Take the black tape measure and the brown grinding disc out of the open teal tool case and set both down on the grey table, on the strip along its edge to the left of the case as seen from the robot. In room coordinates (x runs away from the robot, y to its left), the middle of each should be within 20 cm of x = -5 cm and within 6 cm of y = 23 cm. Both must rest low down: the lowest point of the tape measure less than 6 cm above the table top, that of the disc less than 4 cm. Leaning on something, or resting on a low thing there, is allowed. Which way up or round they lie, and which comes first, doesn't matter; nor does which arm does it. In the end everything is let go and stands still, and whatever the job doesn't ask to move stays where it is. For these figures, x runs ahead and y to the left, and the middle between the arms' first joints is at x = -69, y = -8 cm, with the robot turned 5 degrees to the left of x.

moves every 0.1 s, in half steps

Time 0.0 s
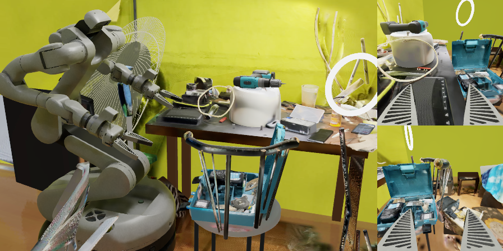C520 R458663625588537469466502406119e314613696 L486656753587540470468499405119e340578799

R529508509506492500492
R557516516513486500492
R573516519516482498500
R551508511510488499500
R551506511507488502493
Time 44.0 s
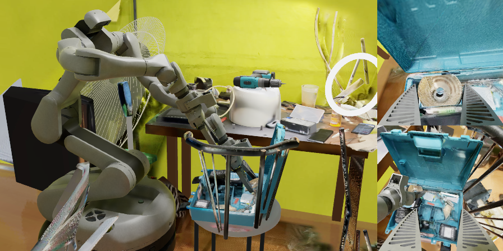C520 R528664637553585498496500400095e416583592 L572726674556582490474506404101e475628744

L500500500500500500495
L500500500500500500490
L500500500500500500490
L500500500500500500495
L500500500500500500495
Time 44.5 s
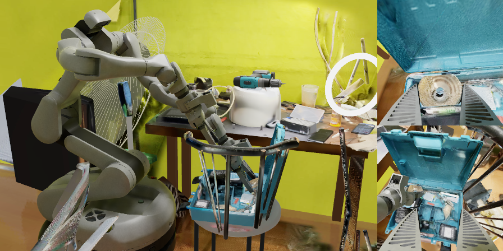C520 R528664637553585498496500400095e416583592 L572727674556582490474506404097e474629744

L500500500500500500495
L500500500500500500505
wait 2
L500496500498500494500
L500490500497500491500
L498494507499500490500
L498500507500500494500
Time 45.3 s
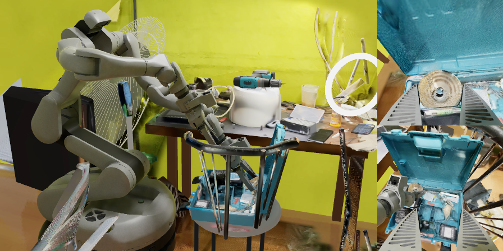C520 R528664637553585498496500400095e416583592 L572724673560579488474506404097e472633746

L498500507501498496500
L500496506
L501492504499500496500
L501494504
L500498506501500497500
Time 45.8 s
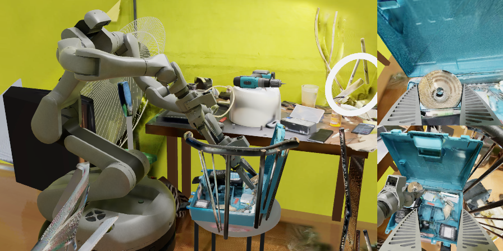C520 R528664637553585498496500400095e416583592 L573722673563577488474505403097e470635748

L499496504
L501494504
L499494504
L501492504
L503492503
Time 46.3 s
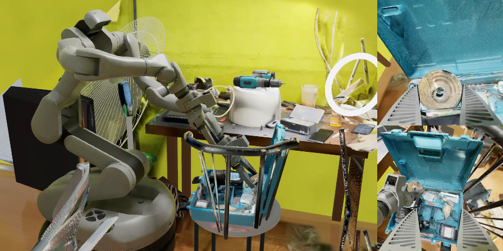C520 R528664637553585498496500400095e416583592 L573720673563576488474507404097e470635748

L501492504499498498500
L503490503
L501494504
L502494506
L502492506
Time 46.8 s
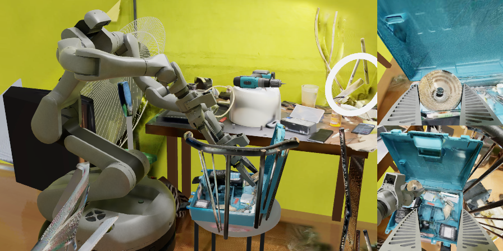C520 R528664637553585498496500400095e416583592 L574718673564576488474507404097e469636748

L501492504
L501492504
L503490503
L503488503
L503488503
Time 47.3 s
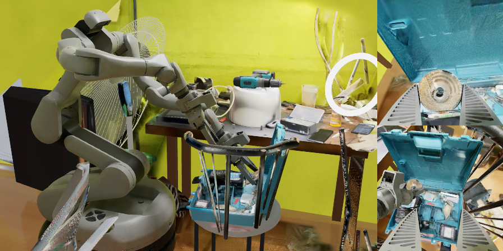C520 R528664637553585498496500400095e416583592 L574716673564576488474507404097e470635748

L503490503
L503490503
L503488503
L503490503
L503490503
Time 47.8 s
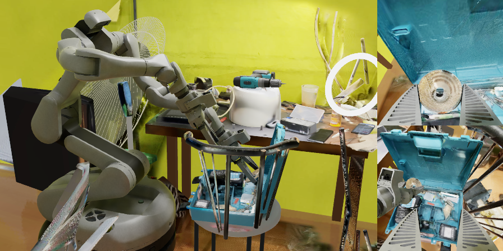C520 R528664637553585498496500400095e416583592 L574714673564576488474507404097e470635748

L503488503
L503486503
L503490501
L501494502e494504494
Le494504494
